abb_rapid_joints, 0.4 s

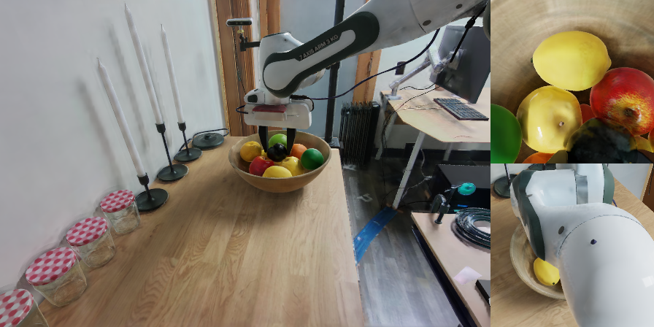R joints -22 19 -10 -98 4 119 -66, 556 -340 104, 1 0 -100, 97 -24 1, 65. Camera 511 412 503, 18 -84 -51, -98 -15 -9
MoveAbsJ [-22.3,19.2,-10.0,-98.1,3.7,119.3,-66.1], vmax, fine, tool0;
g_MoveTo 65.3;

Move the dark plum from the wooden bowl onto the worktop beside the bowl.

MoveAbsJ [-21.8,16.7,-9.5,-95.3,2.7,113.5,-64.1], vmax, fine, tool0;
g_MoveTo 59.1;
